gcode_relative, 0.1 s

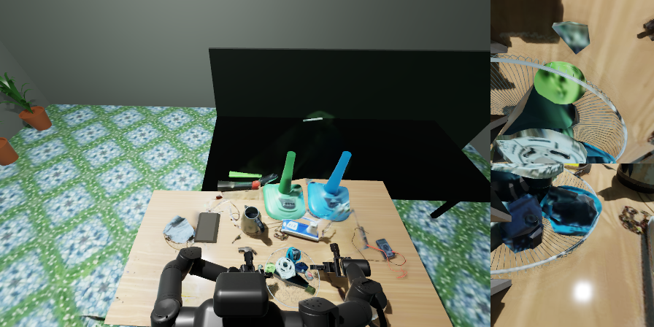R 345 -422 51, 16 67 -72, 16 -74 -65, 59. L 276 -135 61, 15 -61 -78, 17 -76 63, 62. Camera -55 -24 1432, 66 3 -75, 4 -100 0

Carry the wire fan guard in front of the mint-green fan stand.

T1 G91 G1 X1.7 Y-6.3 Z19.4 A0.0 B0.0 C0.0 S60.0
T2 G91 G1 X-1.3 Y5.0 Z20.0 A0.0 B0.0 C0.0 S62.4
